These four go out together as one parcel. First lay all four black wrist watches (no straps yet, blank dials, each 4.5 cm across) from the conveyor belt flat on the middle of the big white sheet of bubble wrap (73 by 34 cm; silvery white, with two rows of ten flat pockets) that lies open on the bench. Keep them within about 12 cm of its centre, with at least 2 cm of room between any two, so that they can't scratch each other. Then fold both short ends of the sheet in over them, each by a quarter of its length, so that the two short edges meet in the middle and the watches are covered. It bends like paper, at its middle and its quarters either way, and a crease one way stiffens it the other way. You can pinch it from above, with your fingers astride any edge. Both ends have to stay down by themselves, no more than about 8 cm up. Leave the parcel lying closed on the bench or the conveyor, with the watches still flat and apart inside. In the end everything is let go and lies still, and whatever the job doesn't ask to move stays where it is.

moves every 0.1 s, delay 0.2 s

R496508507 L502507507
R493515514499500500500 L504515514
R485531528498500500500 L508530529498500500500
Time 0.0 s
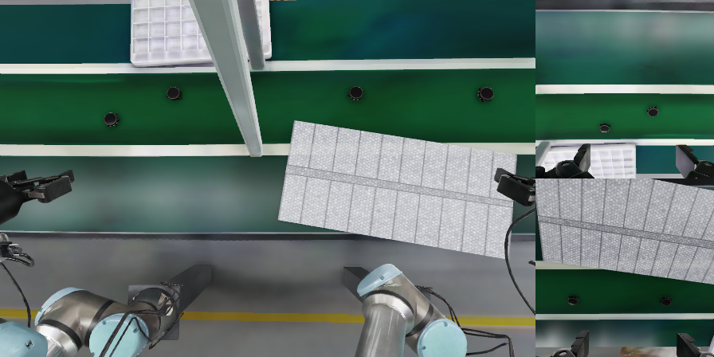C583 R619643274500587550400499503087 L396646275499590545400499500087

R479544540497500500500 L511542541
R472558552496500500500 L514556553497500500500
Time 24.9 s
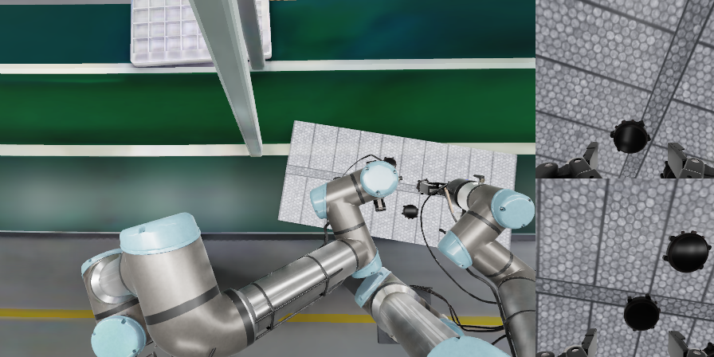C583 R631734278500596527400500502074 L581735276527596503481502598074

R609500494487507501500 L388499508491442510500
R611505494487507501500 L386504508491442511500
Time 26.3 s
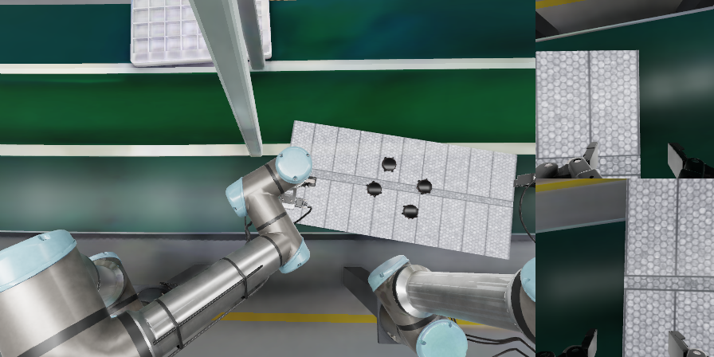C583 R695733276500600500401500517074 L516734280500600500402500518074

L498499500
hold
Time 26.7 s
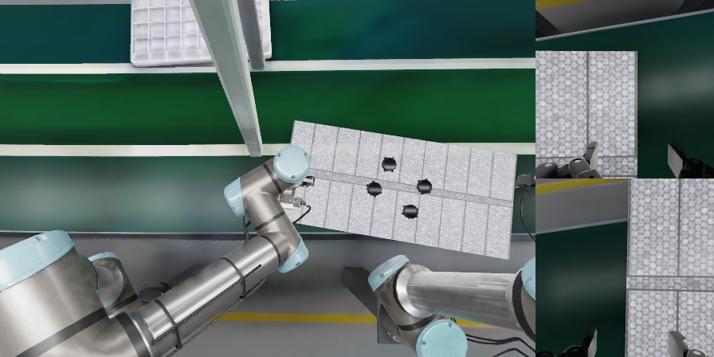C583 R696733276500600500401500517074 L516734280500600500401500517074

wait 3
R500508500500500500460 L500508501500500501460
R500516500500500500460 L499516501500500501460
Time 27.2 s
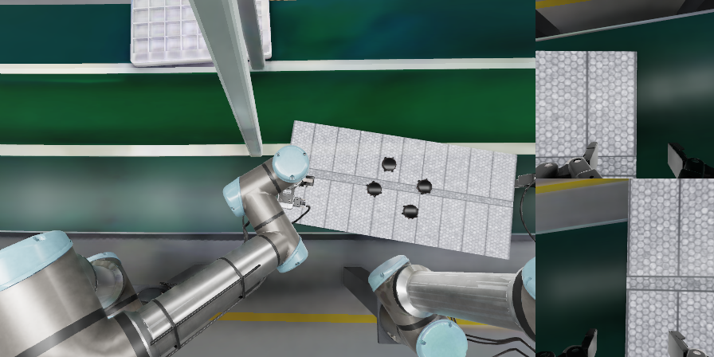C583 R696733276500600500401500517074 L515734280500600500401500517074

R500525500500500500460 L498526501500500501460
R500533500 L497534501
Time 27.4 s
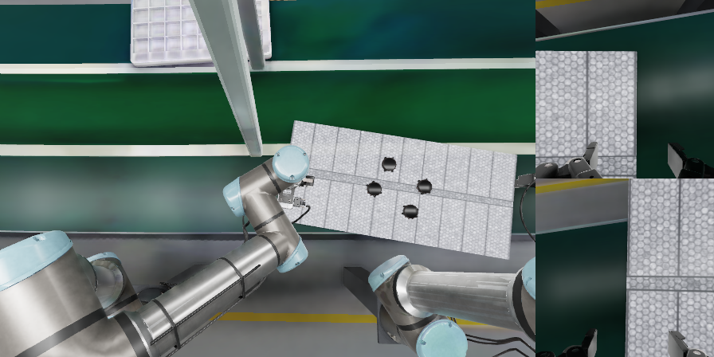C583 R696734276500600500401500517074 L515734280500600500401500517074

R500533500500500501467 L497535501500501500468
R500532499500500501482 L497533501500501500484
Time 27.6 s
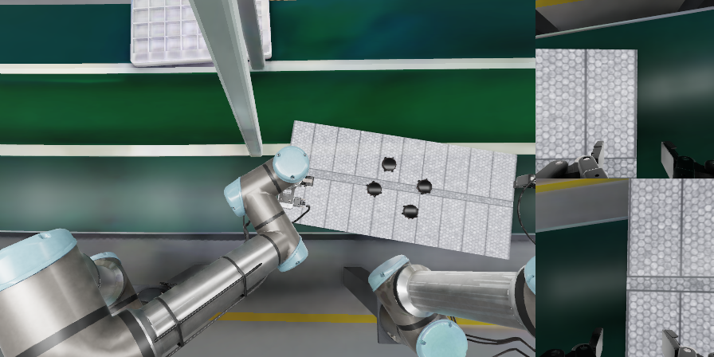C583 R696737276500600500401500517048 L515737281500600500401500517046

R501525499 L498526501
R500518500 L498520501
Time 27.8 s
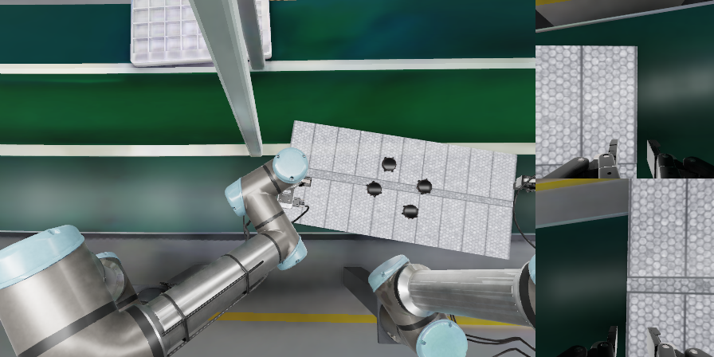C583 R696740276500600500402500517034 L515740281500600500401500517034

R500512500 L499513501
R500507500 L499508500
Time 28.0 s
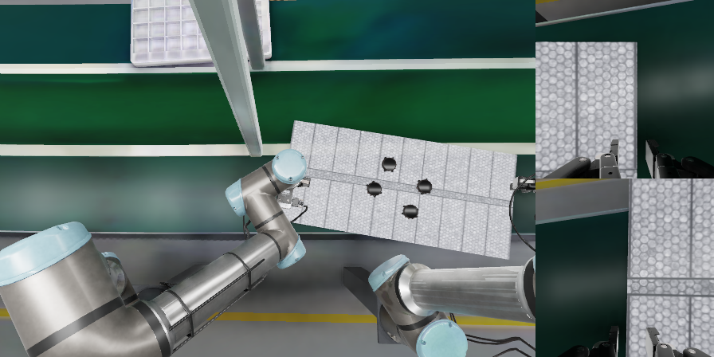C583 R696744276500600500402500517031 L515744281500600500401500517031

R500504500 L499505500
L499503500
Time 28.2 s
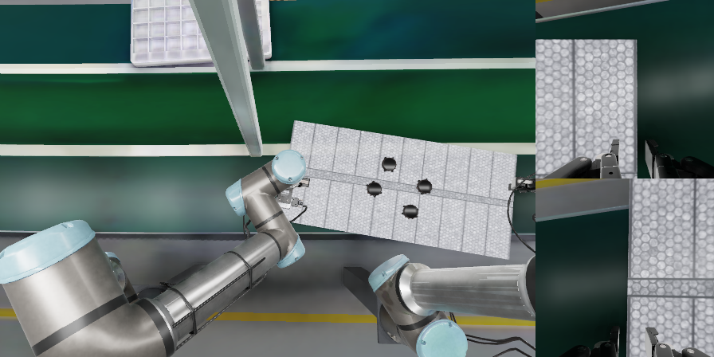C583 R696745276500600500402500517030 L515745281500600500402500517030

L499503500
L499502500
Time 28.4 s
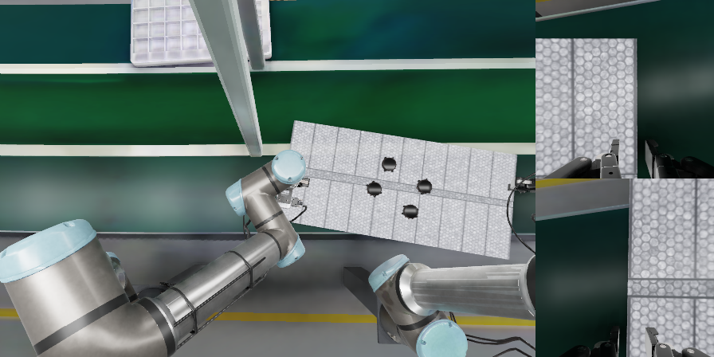C583 R696746276499600500402500517030 L515746281500600500402500517030

hold
R500500500500500500470 L500501500500500500470
R500499500500500500470 L500500500500500500470
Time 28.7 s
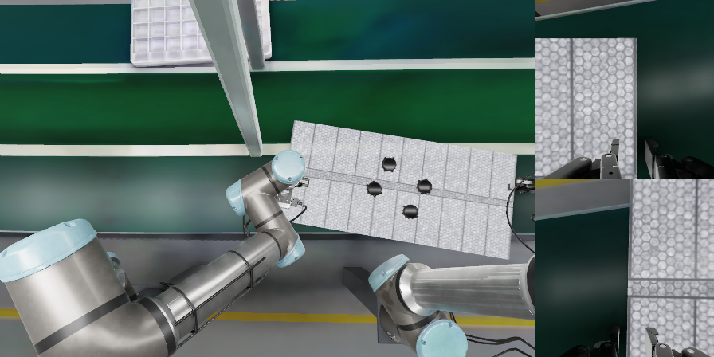C583 R696746276499600500402499517030 L514746281500600500402500517030

R500499500500500500470 L500500500500500500470
hold
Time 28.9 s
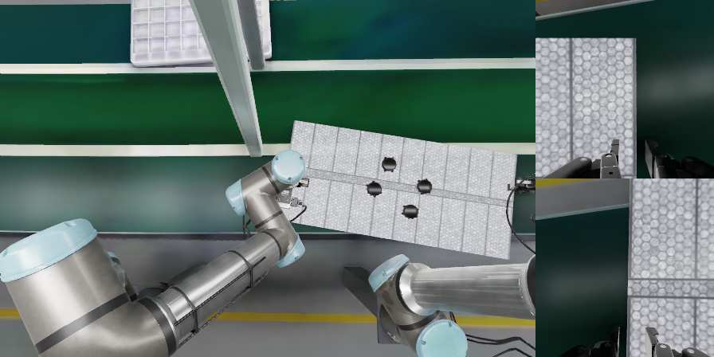C583 R696746276499600500401499517030 L514746281500600500402500517030

R500500500500500500481 L500500500500500500481
R500500500500500500492 L500500500500500500492
